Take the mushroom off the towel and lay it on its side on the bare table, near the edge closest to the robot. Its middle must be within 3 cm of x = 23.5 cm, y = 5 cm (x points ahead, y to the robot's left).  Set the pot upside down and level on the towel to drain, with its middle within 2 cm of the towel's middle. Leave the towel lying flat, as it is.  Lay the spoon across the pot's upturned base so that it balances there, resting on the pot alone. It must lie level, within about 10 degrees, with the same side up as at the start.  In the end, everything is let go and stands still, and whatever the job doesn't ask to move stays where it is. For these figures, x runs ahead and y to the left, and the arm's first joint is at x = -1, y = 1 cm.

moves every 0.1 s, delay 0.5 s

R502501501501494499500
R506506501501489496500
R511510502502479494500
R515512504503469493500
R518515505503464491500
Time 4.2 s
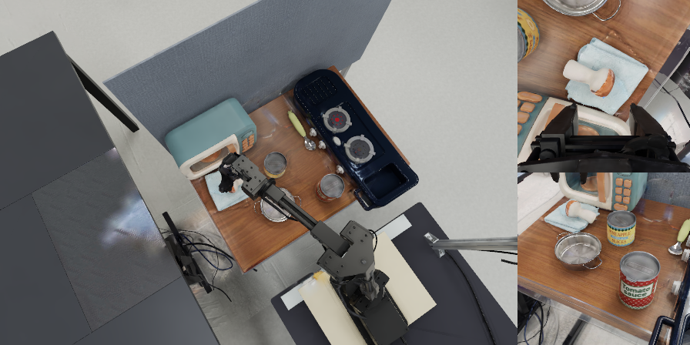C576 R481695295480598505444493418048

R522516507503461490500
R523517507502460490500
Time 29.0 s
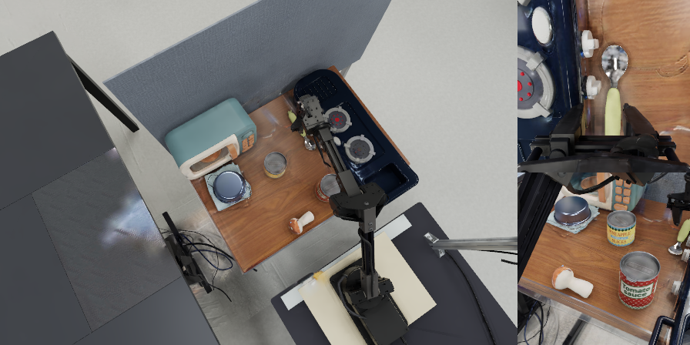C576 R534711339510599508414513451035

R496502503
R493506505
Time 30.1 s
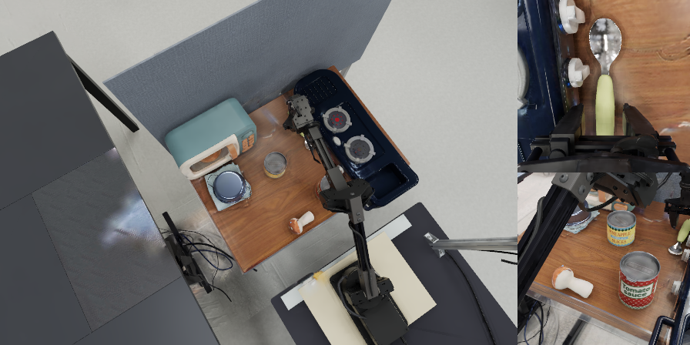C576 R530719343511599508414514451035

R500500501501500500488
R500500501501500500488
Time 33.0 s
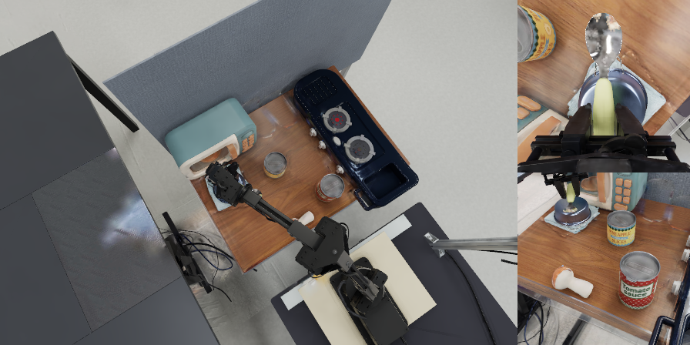C576 R480706294507599511457513411020

R501502501500500500510
hold
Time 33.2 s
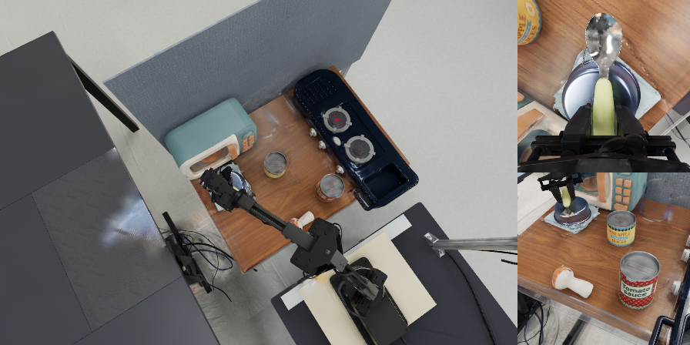C576 R476709293505599513460514409020

R502501501
R502501501
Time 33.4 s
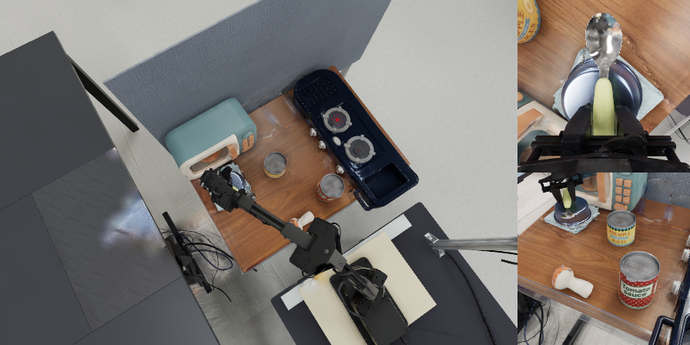C576 R476710293505599514460515410022

R502502501
R502502500
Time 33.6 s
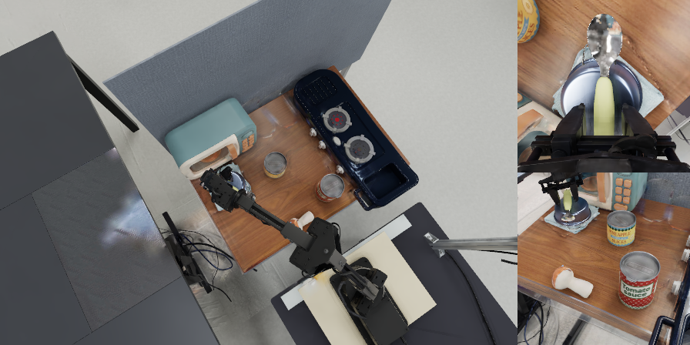C576 R476710293505599514460515410033

R502501501
R502502501
R502501501
R502502501
R502502501
R502501501
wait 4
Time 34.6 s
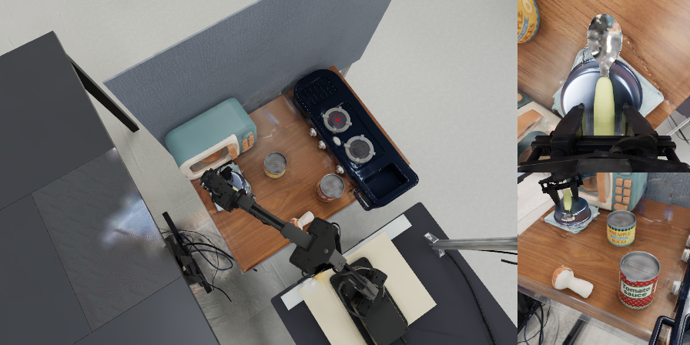C576 R476711293505599514460515410034

R500494500
R499487500
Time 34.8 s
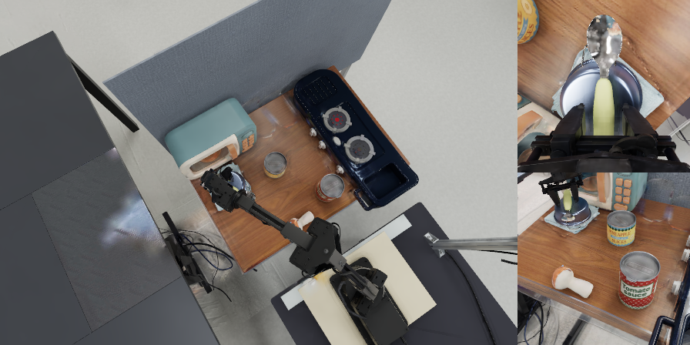C576 R476711293505599514460515409034

R502477494
R505470487
R511469471
R517474457
R518480447
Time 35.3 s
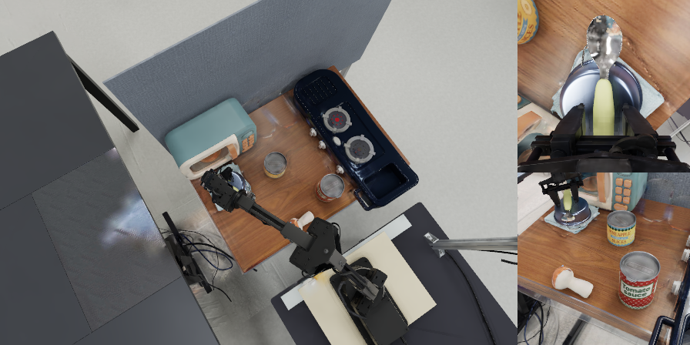C576 R476711293506599514460515409034

R517483444501498502500
R513487455501497502500
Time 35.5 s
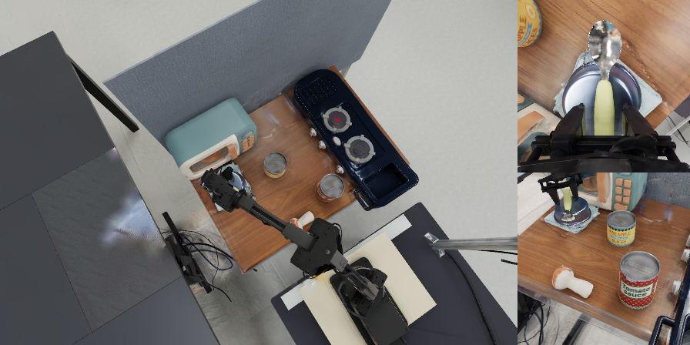C576 R477708292506599514460515410034

R508489468500497502500
R503493484
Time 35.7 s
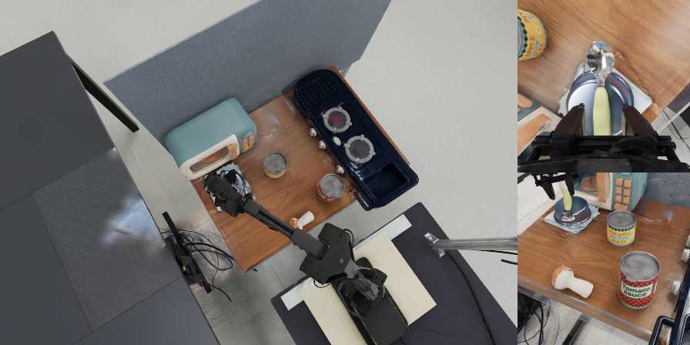C576 R481703287507599513458515410034

R500496494
R499498498
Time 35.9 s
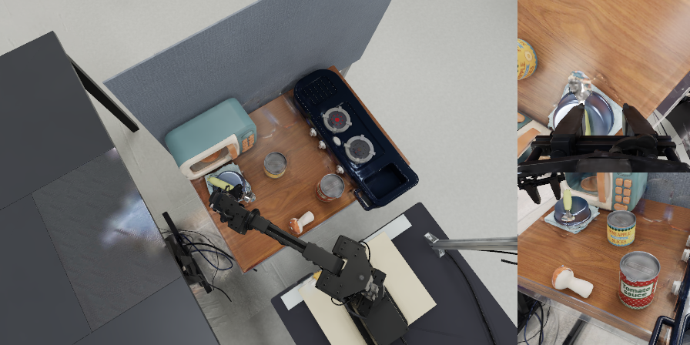C576 R486700277508599512458515411034

R499498498
R499498498
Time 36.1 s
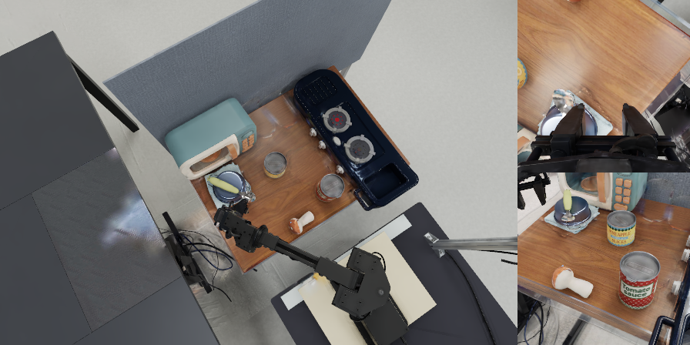C576 R488698269507599513459515410034

R499498498
R499498499
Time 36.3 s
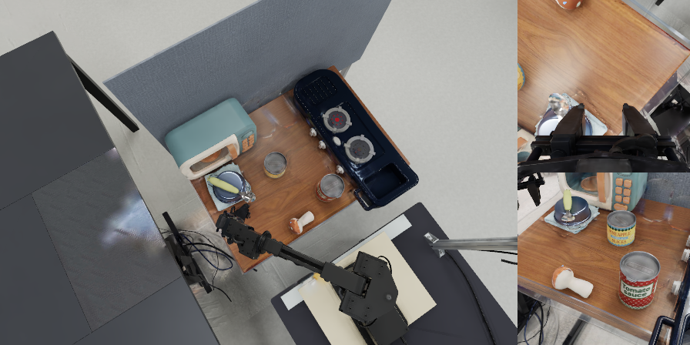C576 R489697266506599513460515410034

R499498499
hold
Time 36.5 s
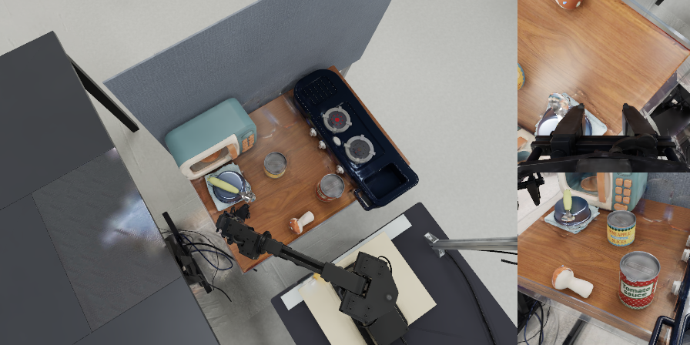C576 R489697266506599513460515410034

hold
hold
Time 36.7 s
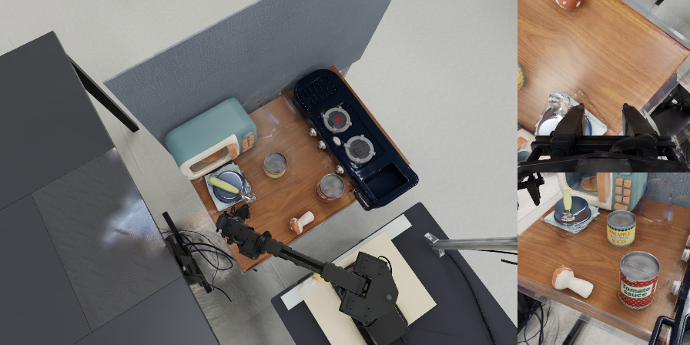C576 R489697266506599513460515410034

hold
hold
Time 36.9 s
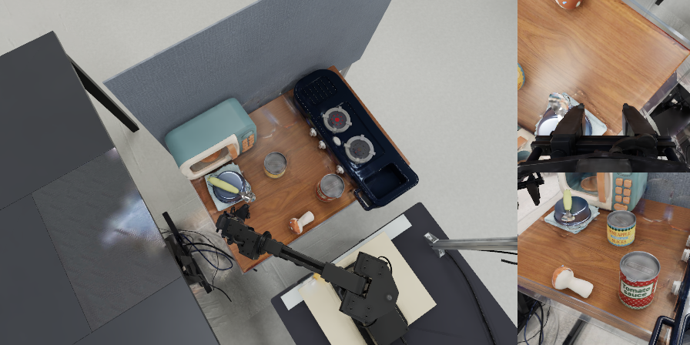C576 R489697266506599513460515410034

hold
hold
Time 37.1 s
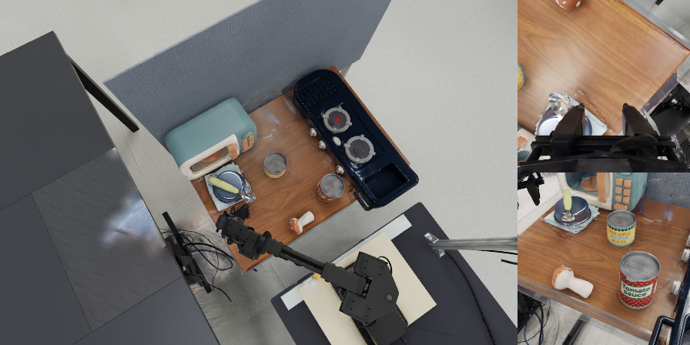C576 R489697266506599513460515410034

hold
hold
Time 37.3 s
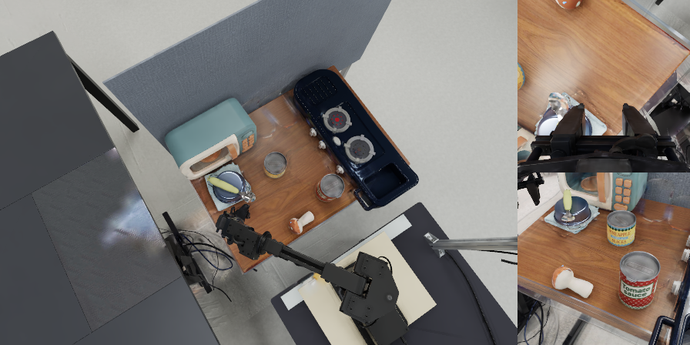C576 R489697266506599513460515410034

hold
hold
